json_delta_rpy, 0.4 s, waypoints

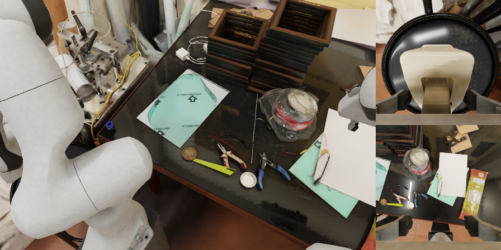R 333 -258 318, 1 2 -100, -1 -100 -2, 78. L 75 642 -63, -11 -26 -96, 92 -40 0, 77. Camera -98 22 833, 50 19 -85, 35 -94 0

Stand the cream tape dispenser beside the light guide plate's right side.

{"left": {"position": {"x": 0.8, "y": 1.7, "z": -0.8}, "rotation": {"roll": -0.1, "pitch": -0.1, "yaw": 0.1}, "grip": 1.00}}
